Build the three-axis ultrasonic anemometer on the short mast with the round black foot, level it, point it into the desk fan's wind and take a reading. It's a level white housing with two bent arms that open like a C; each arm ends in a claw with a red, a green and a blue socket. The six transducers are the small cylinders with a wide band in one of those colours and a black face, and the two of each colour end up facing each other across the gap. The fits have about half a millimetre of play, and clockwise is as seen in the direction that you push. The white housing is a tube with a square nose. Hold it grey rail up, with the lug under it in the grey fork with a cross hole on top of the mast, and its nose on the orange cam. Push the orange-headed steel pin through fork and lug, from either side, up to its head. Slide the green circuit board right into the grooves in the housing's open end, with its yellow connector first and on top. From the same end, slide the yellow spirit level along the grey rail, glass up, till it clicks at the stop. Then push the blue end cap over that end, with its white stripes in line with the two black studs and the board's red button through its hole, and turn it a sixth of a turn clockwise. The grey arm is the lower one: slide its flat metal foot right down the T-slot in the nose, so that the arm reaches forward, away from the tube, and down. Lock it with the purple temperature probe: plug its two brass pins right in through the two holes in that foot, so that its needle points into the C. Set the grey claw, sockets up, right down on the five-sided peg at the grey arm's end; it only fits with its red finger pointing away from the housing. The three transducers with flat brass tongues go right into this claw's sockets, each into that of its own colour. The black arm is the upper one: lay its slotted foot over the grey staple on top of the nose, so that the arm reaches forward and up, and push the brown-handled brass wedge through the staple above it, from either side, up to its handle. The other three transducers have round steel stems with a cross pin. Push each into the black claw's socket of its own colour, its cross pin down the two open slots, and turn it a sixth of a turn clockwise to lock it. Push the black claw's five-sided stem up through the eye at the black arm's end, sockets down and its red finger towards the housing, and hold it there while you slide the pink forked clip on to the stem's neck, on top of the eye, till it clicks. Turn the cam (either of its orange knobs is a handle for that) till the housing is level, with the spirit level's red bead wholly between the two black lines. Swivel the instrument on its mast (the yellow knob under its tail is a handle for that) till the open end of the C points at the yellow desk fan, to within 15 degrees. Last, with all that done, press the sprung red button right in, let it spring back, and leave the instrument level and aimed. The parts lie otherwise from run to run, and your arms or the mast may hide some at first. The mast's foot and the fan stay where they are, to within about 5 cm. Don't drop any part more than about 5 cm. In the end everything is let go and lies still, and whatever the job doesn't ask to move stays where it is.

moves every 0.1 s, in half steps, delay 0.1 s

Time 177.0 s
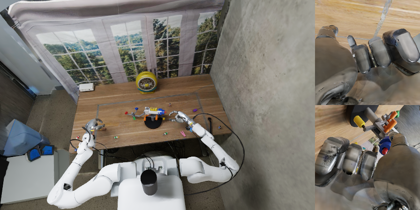C557 R524809421409541499496489401033e606766306 L379812409536587535427502569025e368751268

R498536526507504488500 L452500471498496504500
R494536528507504488500 L450502471498494506500
R494548534509504485500 L444504465496494506500
R492558538509504485500 L435506456496494506500
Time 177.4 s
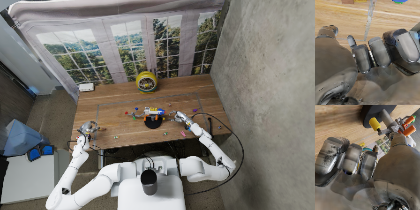C557 R524818426414551505492496400033e603771310 L369812403531588534425501566025e369749262

R494538528505504490500 L452504469496496506500
R491518515 L452506467496494506500
R488508507 L446506463496494506500
R484510503 L435512454496492508500
